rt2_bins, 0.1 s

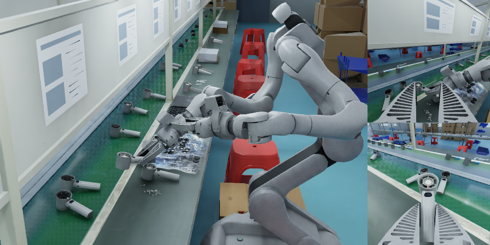R 553 223 126, 69 46 -56, 56 -83 1, 35. L 365 375 344, 75 -62 -23, -63 -77 1, 56. Camera 157 1777 865, 13 -93 -34, -99 -14 0

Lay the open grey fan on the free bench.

0 121 140 128 129 128 130 193 128 133 132 127 128 121 159
